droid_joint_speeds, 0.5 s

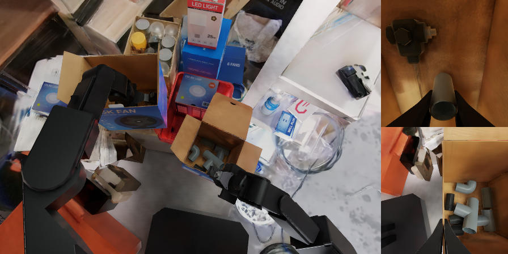R joints -41 21 50 -105 -55 16 75, 388 22 305, 15 61 -77, 97 -26 -2, 2. L joints 87 -28 -108 26 49 -76 -31, 587 343 276, 1 -1 -100, -99 -17 -1, 26. Camera 349 86 976, 27 5 -96, 17 -99 0

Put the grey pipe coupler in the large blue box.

[0.00, 0.00, 0.00, 0.00, 0.00, 0.00, 0.00, 1.00, 0.00, 0.00, 0.00, 0.01, 0.00, 0.00, 0.00, 0.59]
